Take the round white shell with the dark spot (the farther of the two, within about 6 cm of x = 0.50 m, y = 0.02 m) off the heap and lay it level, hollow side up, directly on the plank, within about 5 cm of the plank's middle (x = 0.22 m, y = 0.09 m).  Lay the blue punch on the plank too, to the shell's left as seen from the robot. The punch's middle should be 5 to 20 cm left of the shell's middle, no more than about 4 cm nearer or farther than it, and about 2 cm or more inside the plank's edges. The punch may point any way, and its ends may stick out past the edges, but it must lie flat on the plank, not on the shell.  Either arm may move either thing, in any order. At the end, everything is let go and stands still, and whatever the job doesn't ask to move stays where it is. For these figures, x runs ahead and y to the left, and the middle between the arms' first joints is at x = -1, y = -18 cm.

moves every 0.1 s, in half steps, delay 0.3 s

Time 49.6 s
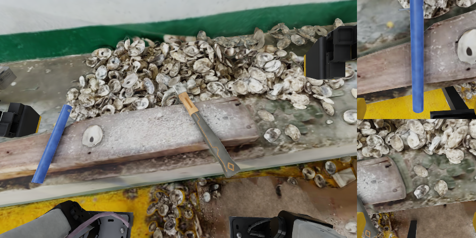C563 R567562306500589545600500500094 L410588293503598522600499491093

done
